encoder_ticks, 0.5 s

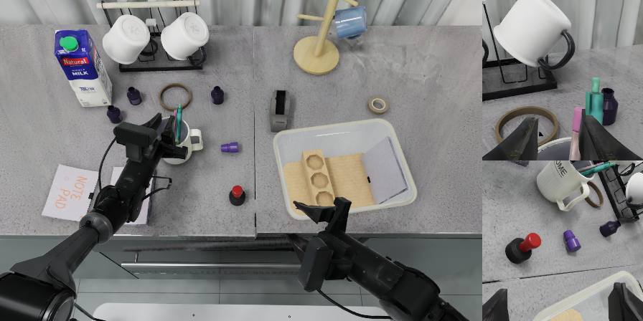R joints 45 47 -42 -1 25 -43, 198 -92 191, 62 63 -47, 72 -23 65, 56. L joints -19 90 -43 0 -35 -4, 442 179 125, 95 -25 -17, -25 -97 0, 23. Camera -3 8 849, 44 0 -90, 1 -100 1
2556,2587,1566,2036,2329,1557,56,1836,3075,1559,2042,1647,2006,23

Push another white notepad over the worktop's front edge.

2556,2587,1566,2036,2329,1557,56,1842,3000,1575,2052,1747,1997,24
